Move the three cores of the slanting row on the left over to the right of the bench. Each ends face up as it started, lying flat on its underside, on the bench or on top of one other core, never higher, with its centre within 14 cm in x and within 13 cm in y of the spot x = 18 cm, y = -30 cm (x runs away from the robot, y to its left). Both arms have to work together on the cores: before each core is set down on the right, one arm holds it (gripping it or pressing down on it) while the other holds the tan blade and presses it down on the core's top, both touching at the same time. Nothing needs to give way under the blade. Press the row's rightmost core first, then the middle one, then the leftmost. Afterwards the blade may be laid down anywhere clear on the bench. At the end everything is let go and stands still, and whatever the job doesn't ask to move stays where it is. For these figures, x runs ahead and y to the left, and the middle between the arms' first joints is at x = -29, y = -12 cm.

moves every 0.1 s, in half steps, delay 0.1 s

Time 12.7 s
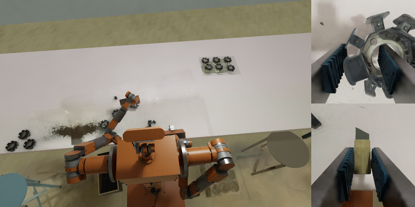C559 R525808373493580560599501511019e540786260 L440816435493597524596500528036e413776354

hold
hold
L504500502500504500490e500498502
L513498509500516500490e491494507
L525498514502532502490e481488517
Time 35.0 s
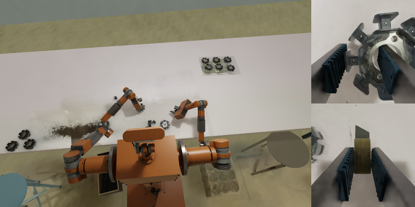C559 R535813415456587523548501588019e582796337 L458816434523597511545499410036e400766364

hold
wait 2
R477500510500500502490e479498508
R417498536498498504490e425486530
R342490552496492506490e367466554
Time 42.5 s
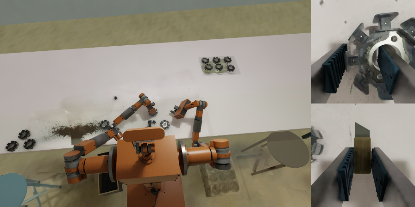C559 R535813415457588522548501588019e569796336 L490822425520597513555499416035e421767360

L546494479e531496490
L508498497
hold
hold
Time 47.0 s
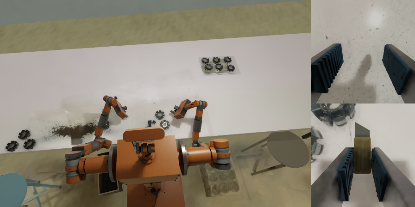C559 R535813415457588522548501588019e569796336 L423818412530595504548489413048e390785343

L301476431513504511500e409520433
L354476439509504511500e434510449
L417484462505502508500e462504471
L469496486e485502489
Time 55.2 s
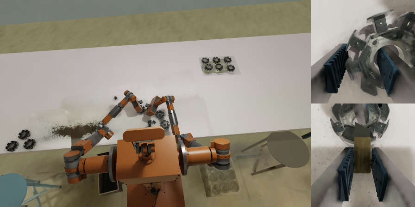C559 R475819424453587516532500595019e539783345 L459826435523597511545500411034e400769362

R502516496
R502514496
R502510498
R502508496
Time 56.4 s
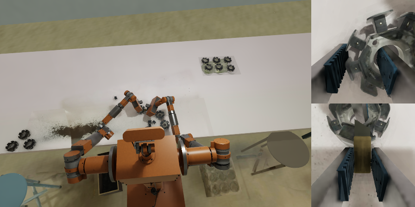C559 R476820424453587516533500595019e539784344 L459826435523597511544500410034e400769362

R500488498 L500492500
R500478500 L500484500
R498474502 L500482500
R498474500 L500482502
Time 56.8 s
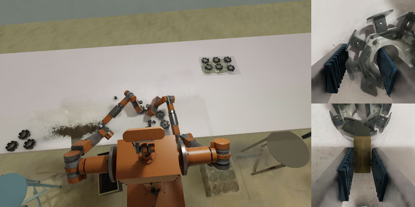C559 R477818423454588515531501595019e539783345 L459825434523597511544499410034e400769362

R500474500 L500482502
R500474502 L500482500
R500474502 L500482500
R500474500 L500482502
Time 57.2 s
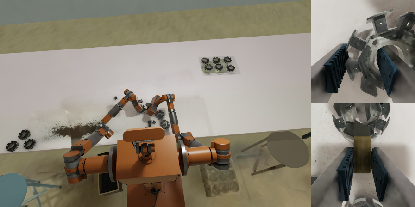C559 R477813423454588515531501595019e538782347 L459822434523597511544500410034e400768363

R500486500 L500490502
hold
hold
hold
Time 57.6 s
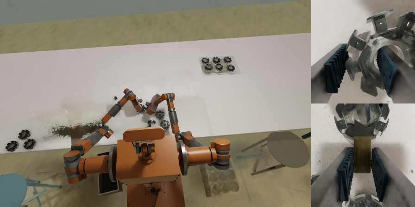C559 R477811423454588515531500595019e539782347 L459820434523597511544500410034e400767363

R534504501498502496490e516506503
R624516500495510490490e556526500
R716526488491520483490e601546492
R757526468490524479490e626552482
R734516454492520477490e620542477
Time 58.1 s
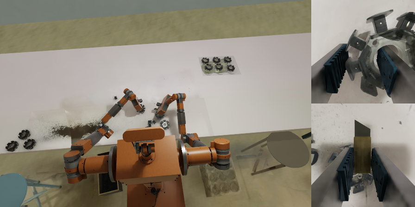C559 R508813420463592514540502592019e551787347 L459820434523597511544500410034e400767363

R655506464497512484490e582524482
R561504487498504494490e533510490
R512502499
hold
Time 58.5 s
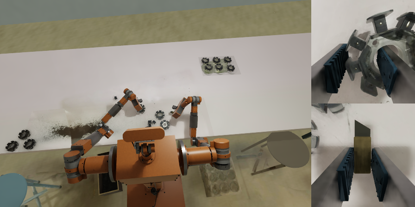C559 R535815414473595513548501588019e566792344 L459820434523597511544500410034e400767364

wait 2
L508500505e506498502
L529502516500496498490e525486510
L556506530498492496490e549472516
L575508536498490498490e571458521
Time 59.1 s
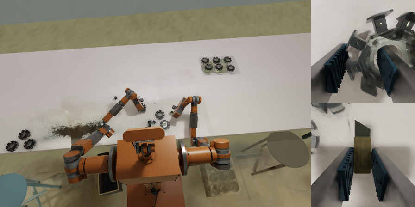C559 R535815414473595513547501588019e566792344 L463820437523597511546499411034e404765365

L586508535500488500490e583450520
L588506527500490500490e587444517
L585506517500492500490e585442513
L571504509500494502490e576444508
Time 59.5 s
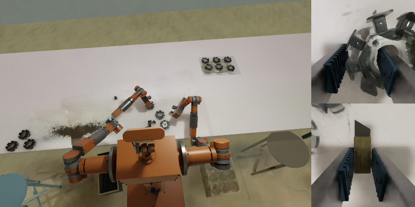C559 R535815414473595513547501588019e566792344 L480822444523596513554498416034e421755369

L552502504500496504490e560452505
L532500500e536470501
L512500499e514490499
hold
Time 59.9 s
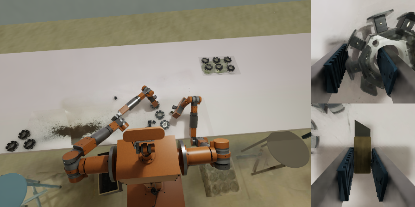C559 R535815414473595513547501588019e566792344 L490823445521597514556499417034e432747370

hold
hold
hold
R500510500 L500506500
R500522500 L500510500
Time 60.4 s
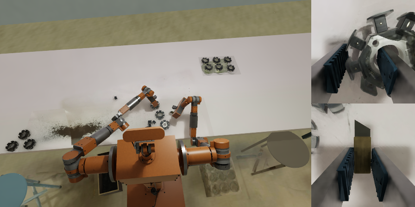C559 R535815415473595514547501588019e566792343 L490823445521597514556499417034e432746370

R500526500 L500510500
R500528498 L500510500
R500528498 L500508500
R500526498 L500504500
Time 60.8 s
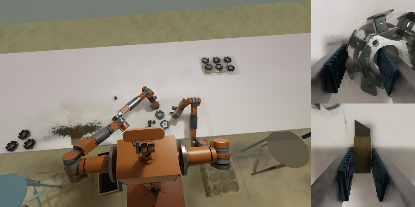C559 R535820415473595514547501588019e566794341 L490825445521597514556499417034e432746369

R500520498 L500504500
R500516498 L500504500e490496505
R500512500 L498506500e489496507
R500512500 L496506500
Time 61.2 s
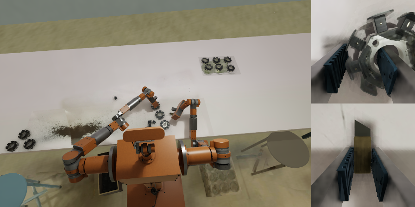C559 R534824415472595514547501588019e567795339 L491826445522597514556499417034e432746370

R500512498 L498506500
R500512498 L500506500
R500506500500500500519 L500502500500500500514
R500502500500500500519 L498502500500500500514
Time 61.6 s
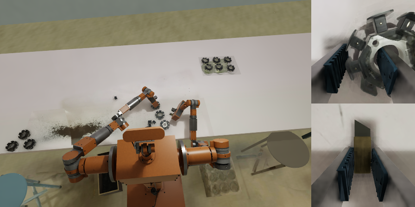C559 R534826415472595514547501588021e567795338 L491826446522597514556500417035e432745370

R500500500500500500514 L498502500500498500511
hold
hold
hold
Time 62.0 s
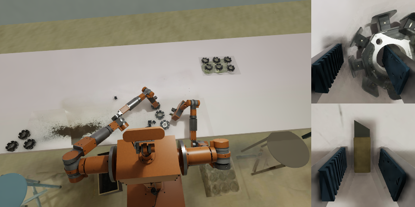C559 R534827415472595514547501588037e567795338 L491827445522597514557499418047e432746370

hold
R500488500 L500488500
R498478500 L500476500
R500474500500500500540 L500474502
R500472502502502500540 L500474502
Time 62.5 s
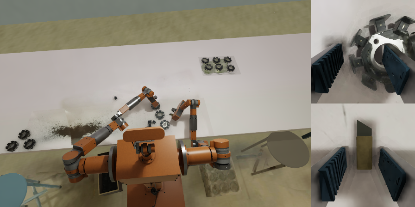C559 R535824414473595513546501589047e567794339 L491823445522597514557499418047e430746371

R500472502502502500540 L500472500500500500540e485490511
R500474500500500500529 L500472500500500500540e485488511
R500474500500500500517 L498472504502500500531
R500472502 L500472502500500500519
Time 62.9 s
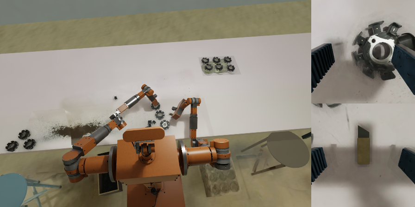C559 R535819414473595513547501588086e567793341 L491818445522597514557499418076e428744372

R500472502 L500474500500500500506
R500472502 L502472502
R500472502 L500474500
R500474502 L500474500
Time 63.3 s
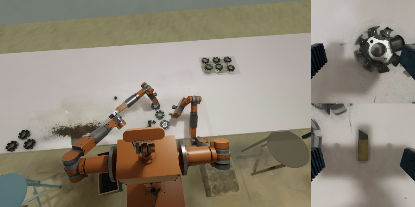C559 R535812414473595513547501588089e566792345 L491811445521597514556500417088e427743373

R500484502 L500486502
R500496500 L500496502
hold
hold
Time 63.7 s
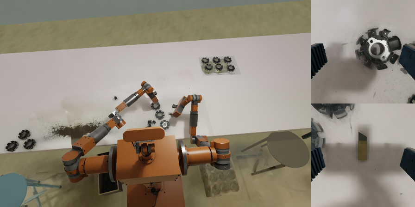C559 R535810414473595514547500588089e566791346 L491809446521597514556500417088e427743373

hold
hold
hold
hold
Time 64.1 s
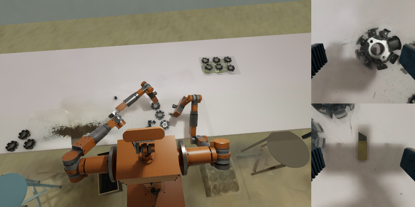C559 R535810414473595514547500588089e566791346 L491809446521597514556500417088e427743373

hold
hold
hold
hold
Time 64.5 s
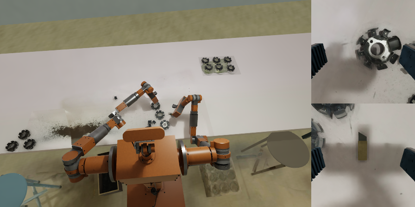C559 R535810414473595514547500588089e566791346 L491809446521597514556500417088e427743373

hold
hold
hold
hold
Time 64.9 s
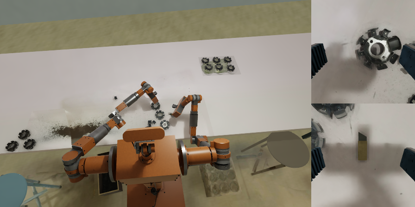C559 R535810414473595514547500588089e566791346 L491809446521597514556500417088e427743373

done
